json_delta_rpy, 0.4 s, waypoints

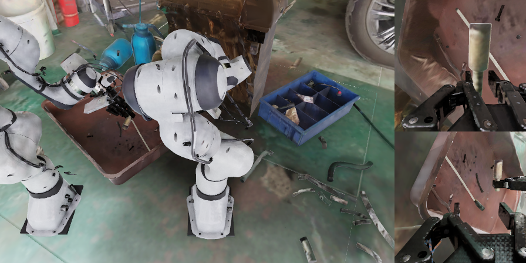R 306 -173 215, 4 74 -67, 13 66 74, 59. L 345 53 131, -4 -54 -84, 16 83 -54, 29. Camera -535 -265 991, 68 1 -74, 1 -100 0

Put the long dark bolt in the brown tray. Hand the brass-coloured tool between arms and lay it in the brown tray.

{"right": {"position": {"x": -38.6, "y": -132.2, "z": -21.0}, "rotation": {"roll": -14.3, "pitch": 6.6, "yaw": -11.4}, "grip": 0.85}, "left": {"position": {"x": -1.1, "y": 103.2, "z": -53.6}, "rotation": {"roll": 23.5, "pitch": -3.0, "yaw": -15.1}, "grip": 0.00}}
